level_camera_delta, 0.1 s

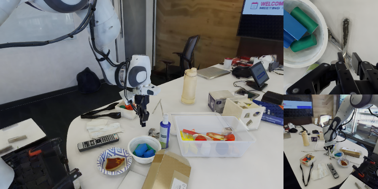R 4 532 738, 2 99 -13, -31 13 94, 20. Camera 636, 0 45 90, 100 0 0

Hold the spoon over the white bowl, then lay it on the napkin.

R508505503499500497500
